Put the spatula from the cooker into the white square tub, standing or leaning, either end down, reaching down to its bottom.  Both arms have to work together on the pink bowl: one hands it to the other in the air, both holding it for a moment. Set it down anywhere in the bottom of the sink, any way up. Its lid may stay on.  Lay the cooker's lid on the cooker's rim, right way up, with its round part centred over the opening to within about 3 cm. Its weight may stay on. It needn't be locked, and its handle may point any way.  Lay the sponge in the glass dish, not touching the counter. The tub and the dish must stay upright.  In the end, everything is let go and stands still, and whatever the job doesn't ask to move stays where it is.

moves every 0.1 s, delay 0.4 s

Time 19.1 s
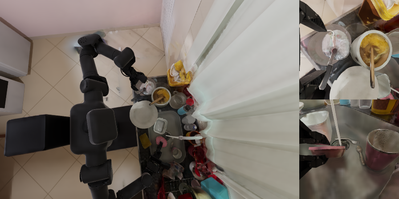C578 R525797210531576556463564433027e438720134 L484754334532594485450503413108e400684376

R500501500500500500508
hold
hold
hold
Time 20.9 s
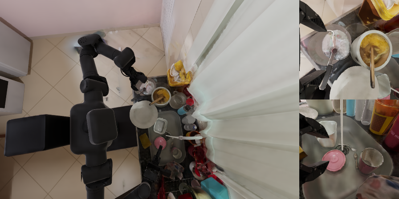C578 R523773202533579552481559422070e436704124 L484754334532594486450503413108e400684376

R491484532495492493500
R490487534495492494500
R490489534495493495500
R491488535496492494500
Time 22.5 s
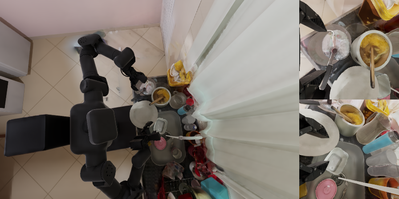C578 R508749250542581541534528410070e465723149 L484754334532594486450503413108e400684376

R491489533494492493500e559450526
R492489532494492493500e556444533
R492489531494492492500
R494490529495493493500
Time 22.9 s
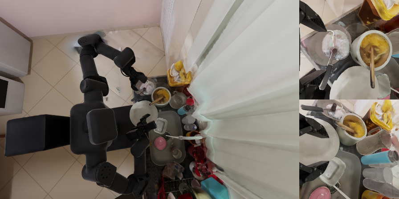C578 R504745264543581541544521413070e482717160 L484754334532594486450503413108e400684376

R493492525496494495500e525461537
R496493520496496496500e519465531
R499495510497498496500
R499496509498498497500
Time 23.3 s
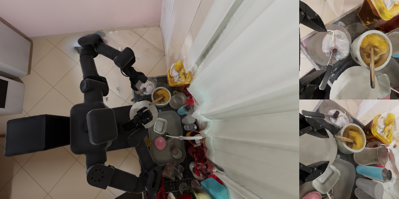C578 R500741277546580539554510416070e499701173 L484754334532594486450503413108e400684376

R498498509e507479515
R497497510499498498500e508473516
R500496507498498497500
R499498506
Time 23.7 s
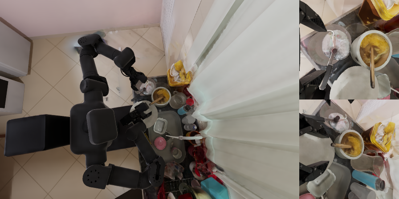C578 R498739283548579538558504418070e505690183 L484754334532594486450503413108e400684376

R499498506499499499500
R498498506e504474512
R498498506499499499500e504468514
R501497503498499497500
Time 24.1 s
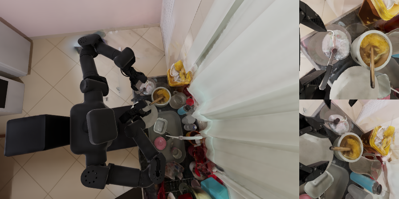C578 R497738286548579538560502420070e507683188 L484754334532594486450503413108e400684376

hold
Re500494501
Re500494500
hold
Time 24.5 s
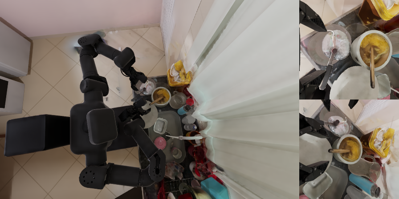C578 R496738289549579538561500421070e508677192 L484754334532594486450503413108e400684376

hold
hold
R504505502500500500480 L502506500501499500460
R508511503500500500480 L503512499501498500460
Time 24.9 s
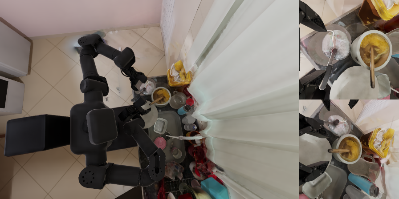C578 R497737289549579537561500421070e508675193 L484754334532594486450503413108e400683376

R514517505500500500484 L503521496500498501460
R515521505500499500494e500494502 L504524497499498501468
R512515503e500490503 L501517498499498502484
R511511502 L501514498500499502492
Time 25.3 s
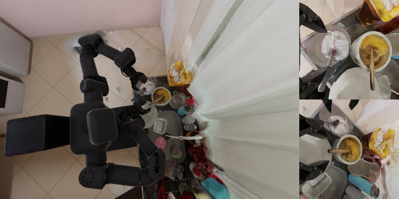C578 R498739289549579538561500421057e508675193 L485756334533594487452505413087e401683376

R509511505 L504513498
R509512505 L502514498
R505508503 L500510499
R504507502 L500508499
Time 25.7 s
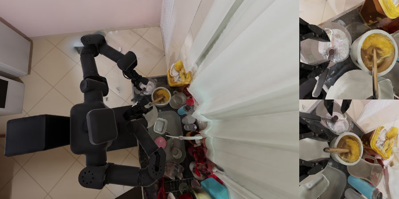C578 R502745291548579538562500422051e508674194 L487763333532594488453505412056e404682377

R504507503 L502507499
R504507502 L501508499
R504506502 L501508500
R504506503 L501507500
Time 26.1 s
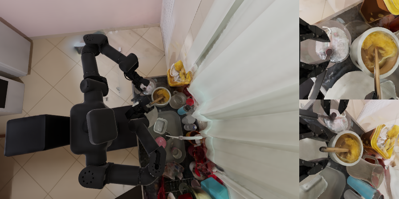C578 R505749293549578538562500421051e508675195 L488767332532594488453505412056e406681377

R504506503 L501507500
R503505502 L500506499
R502503501 L499504499
hold
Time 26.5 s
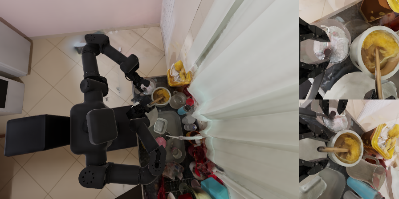C578 R506751294549579538562500421051e508676196 L489769332532594488453505412056e408680378

hold
hold
R500500500500500500460 L500500500499500500460
R500500500500500500460 L500500500499500500460
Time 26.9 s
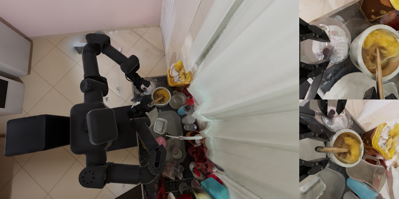C578 R507752294549579538562500421051e508677196 L489771332532594488453505412056e409680378

R500500500500500500465 L500500501500499500462
R500500500500500500483 L500500501500500499481
R500500500500500500492 L500500500500500500490
R500500500500500500492 L500500499500500500490
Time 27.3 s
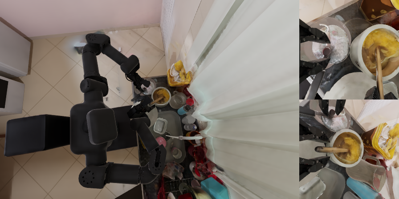C578 R507752294549579538562500421024e508677196 L489771332532594487453504412028e408680378

R500500500500500500492 L500500499500500500490
hold
hold
R497496497 L498494501
